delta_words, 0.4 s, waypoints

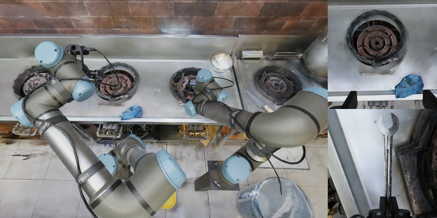R 207 974 562, 0 100 1, 30 -1 95, 9. L -344 635 522, 1 89 45, 100 0 -2, 88. Camera 1051, 0 87 49, 100 0 0

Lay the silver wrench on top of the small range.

R right 146 up 7 away 16 cw 11 close 9
